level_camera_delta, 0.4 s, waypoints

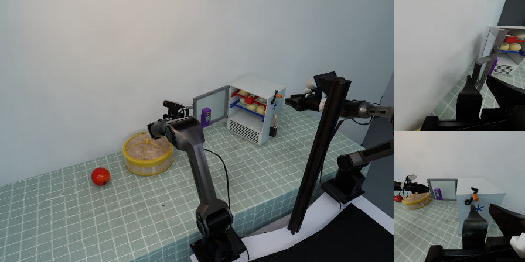R 398 572 1044, -72 18 67, 68 1 73, 36. L -47 664 1051, 49 26 83, 86 -1 -50, 39. Camera 841, 0 58 82, 100 0 0

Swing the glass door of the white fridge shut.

R500500500500500500499 L504501516501498500501
